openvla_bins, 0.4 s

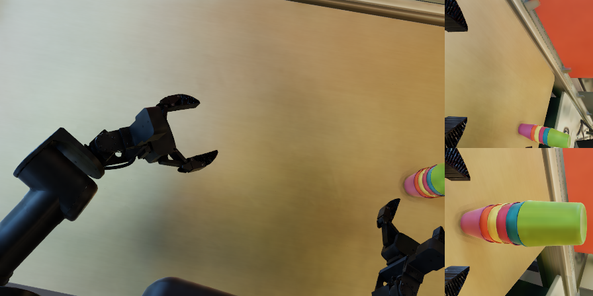R 463 150 967, 50 -61 62, 82 56 -11, 105. L -25 -44 872, 81 -20 55, 34 93 -16, 105. Camera 1093, 0 -18 -98

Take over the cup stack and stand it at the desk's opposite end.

128 128 128 128 128 128 254 128 128 128 128 128 128 255
